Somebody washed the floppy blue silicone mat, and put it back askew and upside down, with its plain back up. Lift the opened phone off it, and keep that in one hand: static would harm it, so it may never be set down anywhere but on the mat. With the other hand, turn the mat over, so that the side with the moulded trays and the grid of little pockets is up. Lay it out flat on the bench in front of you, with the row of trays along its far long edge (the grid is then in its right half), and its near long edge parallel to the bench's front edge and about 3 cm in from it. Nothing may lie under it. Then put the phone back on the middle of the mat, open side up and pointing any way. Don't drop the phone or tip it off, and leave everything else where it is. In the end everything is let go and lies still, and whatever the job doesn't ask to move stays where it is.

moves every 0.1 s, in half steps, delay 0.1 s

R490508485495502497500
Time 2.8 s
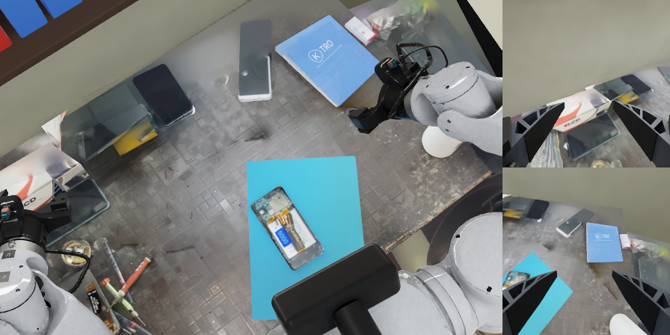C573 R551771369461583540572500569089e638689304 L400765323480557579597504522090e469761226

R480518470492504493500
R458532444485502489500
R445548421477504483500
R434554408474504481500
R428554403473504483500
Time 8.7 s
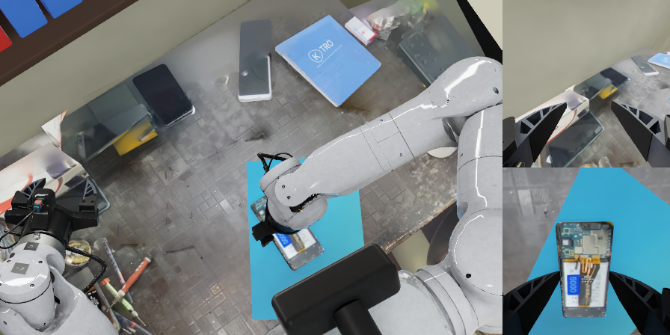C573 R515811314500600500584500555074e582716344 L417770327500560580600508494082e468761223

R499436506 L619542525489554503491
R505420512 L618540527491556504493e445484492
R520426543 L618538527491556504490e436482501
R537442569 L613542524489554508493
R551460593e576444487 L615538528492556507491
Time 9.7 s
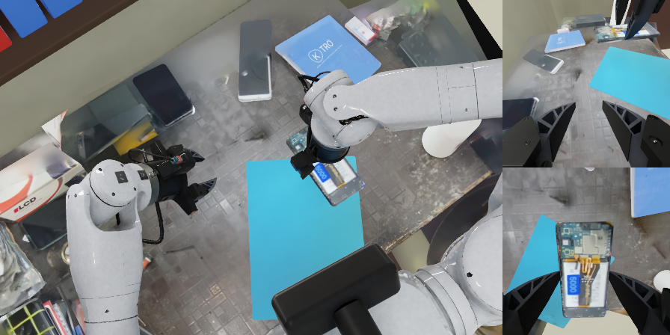C573 R534787344500600500583500556074e606696340 L479792340559573535546505411053e448753239

R561476607 L599526528493552505491e493462611
R560474607 L582520525494548503494e494452609
R560474607 L554518523496532507495
R562474606 L553512520498520503500
R562474606 L561520518499512502500
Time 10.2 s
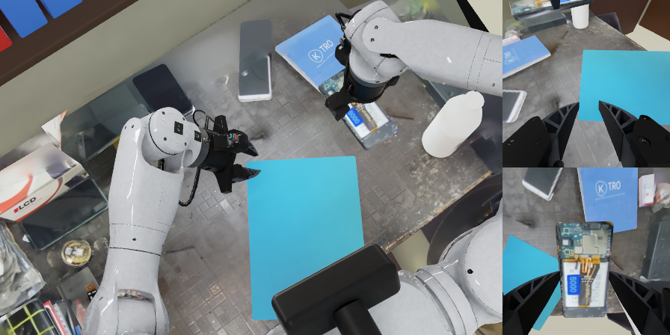C573 R548782368500600500583500556074e614693335 L500799345564576507511501401042e449747262

R567476606 L570528518e520488534
R574474605e431388521 L575530517e522490531
R581470609504502493490e431418517 L566532516
R562476582504502493490e449456513 L558524514
R537486553 L547518510
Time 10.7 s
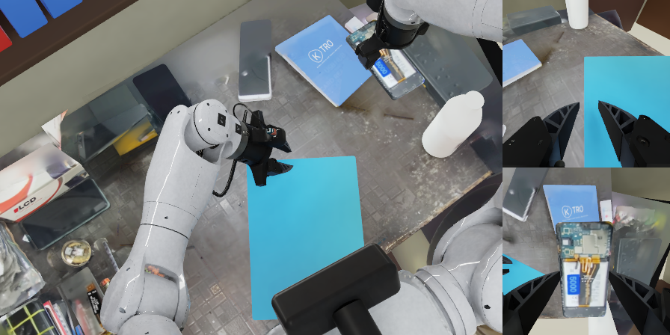C573 R563776393499600499583501556074e603672339 L518806349564577504506500400041e457745271

R515496522 L522510505
R507498508 L506504501
hold
hold
L499506502502498501500
L498510503
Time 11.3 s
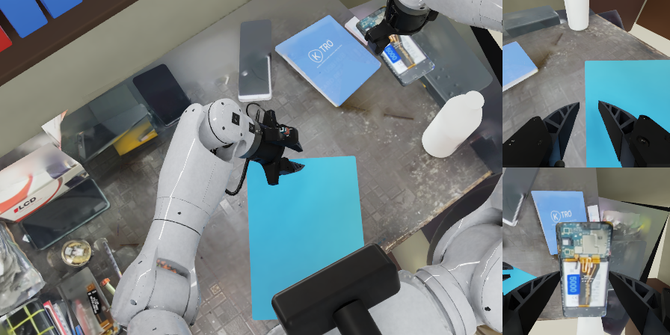C573 R566775398500600500584500555074e600671340 L523808351564577504506500400041e461745273

L500514500
L500510500
L501508498
L501510498
L501510498
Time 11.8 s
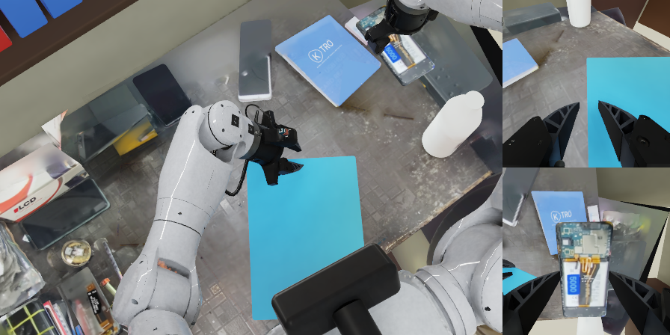C573 R566775398500600500584500555074e600671340 L522810351564577505506501400041e462745273

L503510499e492496502
L503510499e492494502
L496508500
L497506501
L497508501
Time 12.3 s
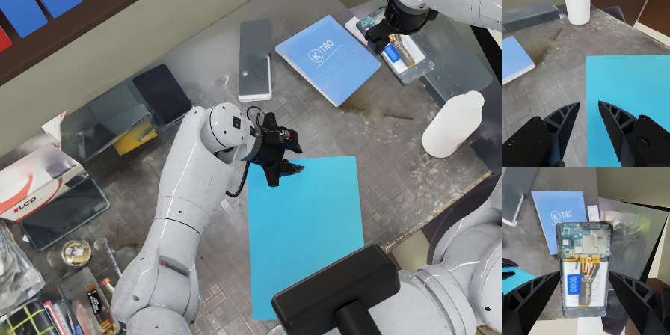C573 R566775398500600500584500555074e600671340 L523812351564577504506501400041e461744273

L500500500
hold
hold
hold
L500504500500500500460
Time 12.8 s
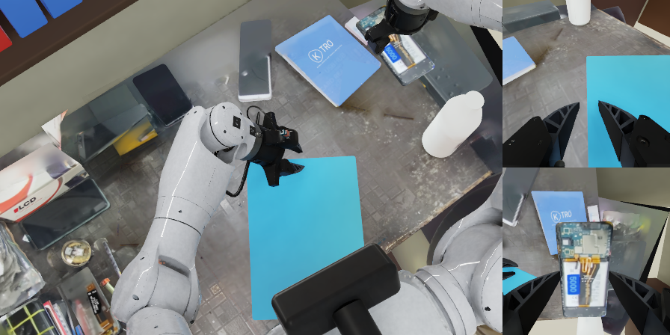C573 R566775398500600500584500555074e600671340 L523812351564577504506501400041e461744273

L500504500500500500460
L501502498500500500475
L500502500500500500491
L500502500500500500491
L500502500500500500491
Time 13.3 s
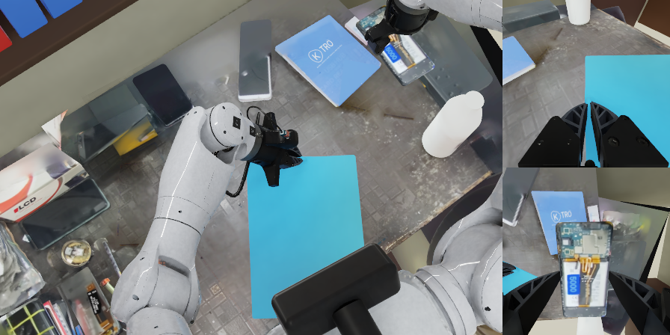C573 R566775398500600500584500555074e600671340 L523812351564577504506501400010e461744273

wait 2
L500480500
L498460499503500499491
L500422500510502499491
L499398497514500499491
L505384498523502499491
L511382497527506501491
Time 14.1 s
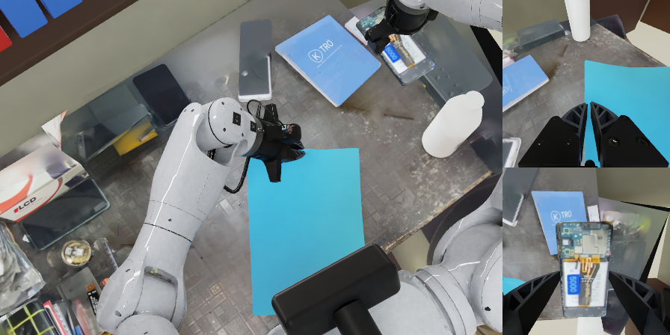C573 R566775398500600500584500555074e600671340 L523796351564576510506508401010e455744270

L529384502530512500491e470480504
L544386508530518500491e482472524
L560392511528526499491
L574396511527530497491
L581400511526534494491
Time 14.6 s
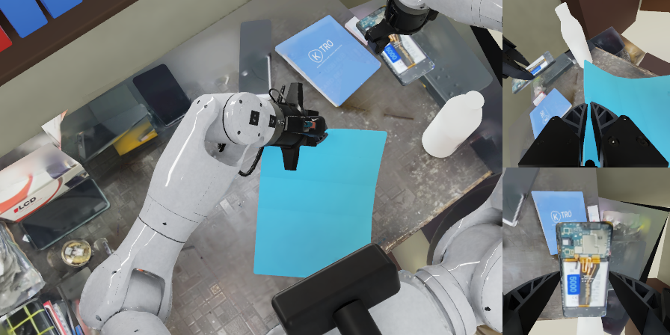C573 R566775398500600500584500555074e600671340 L533769352566573519492532406010e451739273

L585404511526538494491
L585410508524540493491e528442564
L585412504523544492491e531436563
L571422505519542495491
L565426498513542493491
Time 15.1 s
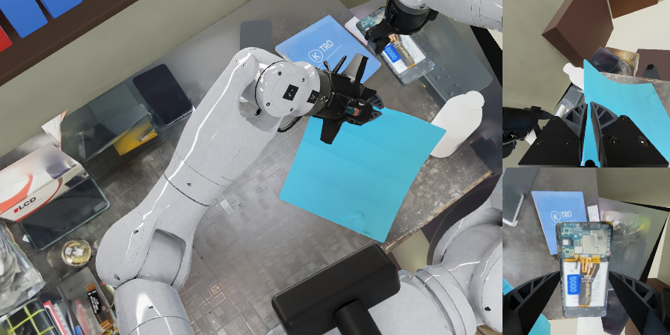C573 R566775398500600500584500555074e600671340 L553749353575565510466551421010e458729286

L551434492507542495491
L539438487504540497491e541418546
L514446476501538498491e518422533
L487456465503536504491
L457472458499524506491
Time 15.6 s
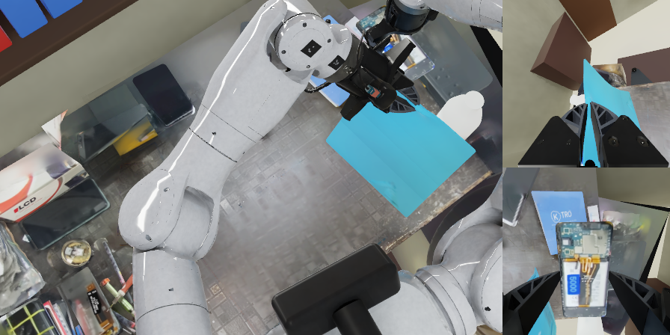C573 R566775398500600500584500555074e600671340 L563733348576563481439557444010e468712297

L440480448494514506491
L424494446492506510491e416476486
L420506446492502514491e410470480
L417512447491500516491
L417514447490500517491
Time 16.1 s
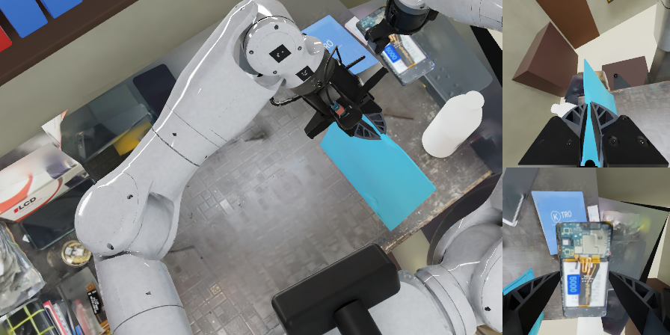C573 R566775398500600500584500555074e600671340 L549731335569566471430549447010e456707295

L421522445489502516491e428464469
L421526445489502516491
L418534445489500519491
L418538443488500518491
L416548442488500518491
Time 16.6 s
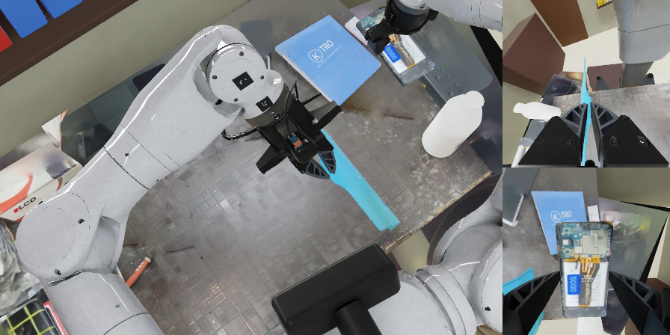C573 R566775398500600500584500555074e600671340 L527739319557573462424530443010e437701286

L414556441488500518491
L417568440488500518491
L418574441488500518491
L422584443486500517491e469494465
L427590446486500517491e477496471
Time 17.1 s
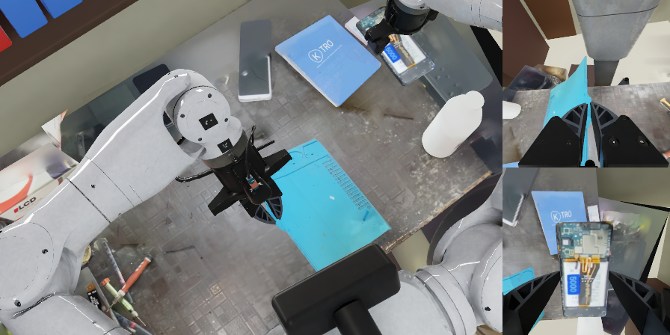C573 R566775398500600500584500555074e600671340 L506756304545576453420511441010e426699276

L435594452488500518491
L442596456488500518491
L450602458484500516491
L457606462485500515491e513522510
L469606469488500514491e519522520
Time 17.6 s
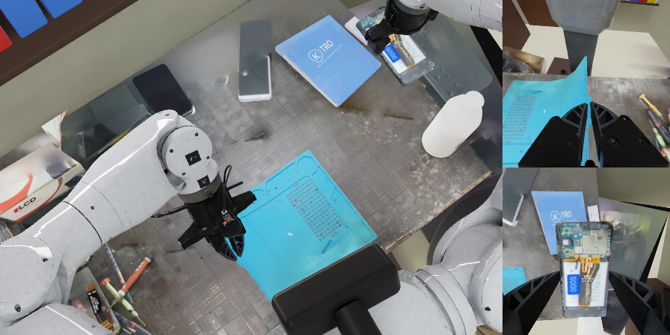C573 R566775398500600500584500555074e600671340 L490782293533576445421491440010e424704272

L472604475490502513491
L484592484493502508491
L492582486494500503491
L498562492e526514524
L501548494e525502525
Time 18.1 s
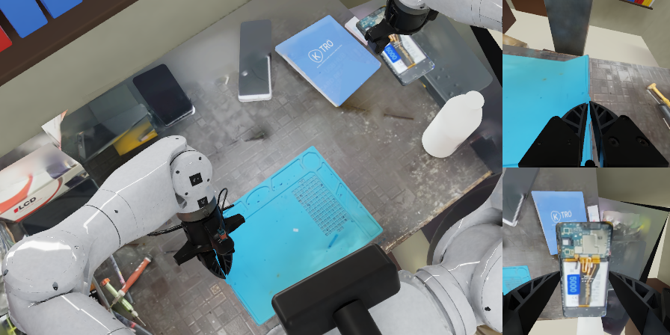C573 R566775398500600500584500555074e600671340 L485807288527575440422481441010e429712275

L497520501
hold
hold
hold
hold
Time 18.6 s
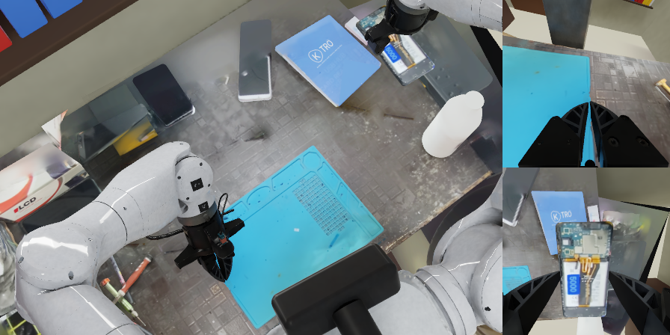C573 R566775398500600500584500555074e600671340 L484811288527575439421480441010e432712278

hold
hold
L502498501499500502517
L502498501499500502517
L500500500500500500512
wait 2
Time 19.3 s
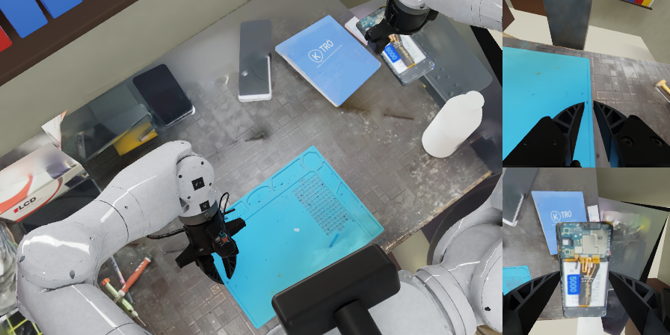C573 R566775398500600500584500555074e600671340 L485811288526575439421480442025e432712278

hold
hold
hold
hold
R491504483 L496482507
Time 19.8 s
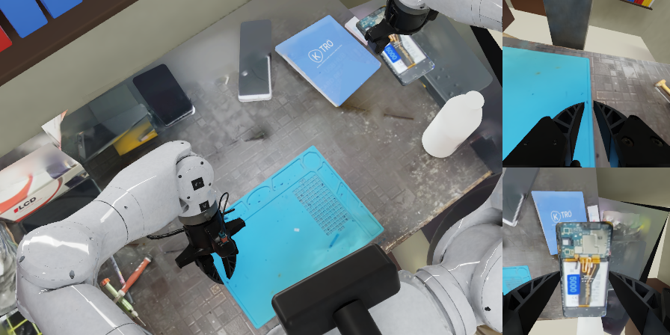C573 R566775398500600500584500555074e600671340 L485811288526575439421480442025e432711278

R480508466 L495462513
R463516436 L481436526
R454520417e484460491 L468418533e486430508
R445524401e473456494 L436422533507492495522e465420481
R447524397 L404432529514488492522
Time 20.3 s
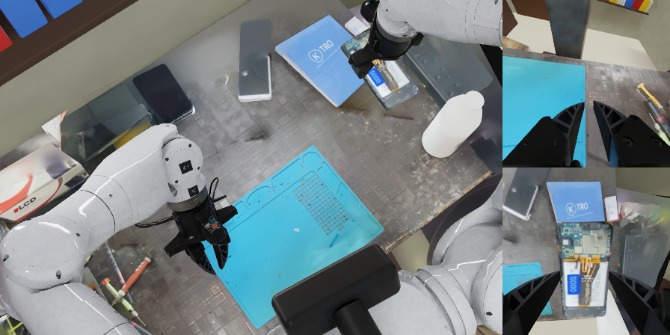C573 R557778385499600501584500554074e599666339 L480797292528574439422481441030e428702277

R444526391 L386442519514482492532
R442524390 L387444515513482489522
R441524392 L392448513513484489528e465454444
R440524391 L397452516512484491518e476456457
R442526390 L424464513507488495516
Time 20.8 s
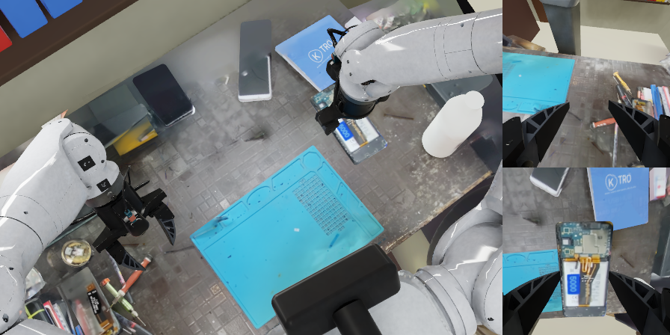C573 R542784359500600501584499554074e591662340 L453783296543576452428496430078e417690263

R442526390 L449476510505490498508
R441526392e453530522 L477490503
R442526390e451542523 L492496502e506478510
R439526388 Le511474517
R440524389 L497496501
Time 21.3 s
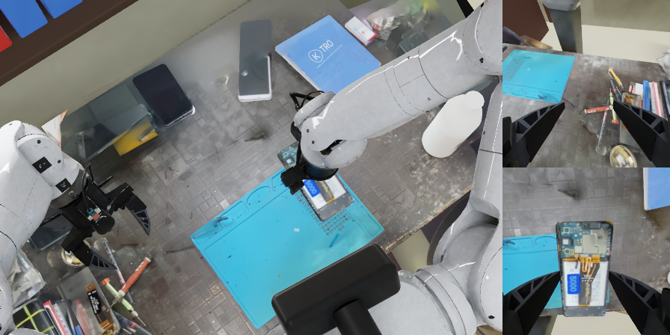C573 R528791335500600501584499554074e579667344 L444779297547577457433500426089e415686260

R449530403e440566517
R455538413e452582517
R471556441 Le508486514
R484568471 Le510482515
R499560490e495566504
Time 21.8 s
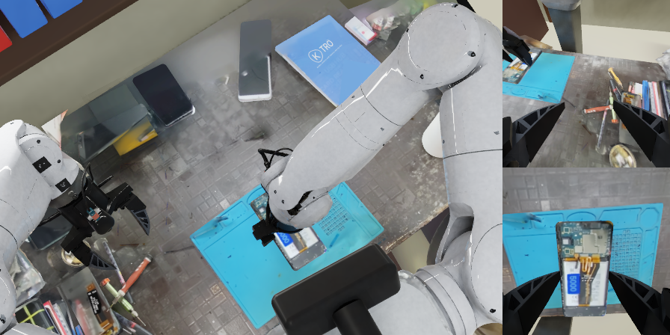C573 R515802312500600500583500555074e562684348 L444779297547577457433500426089e416683261

R502546497e510558503
R501530498
R502522501
R500512500
R503504499e509510500 Le506492510
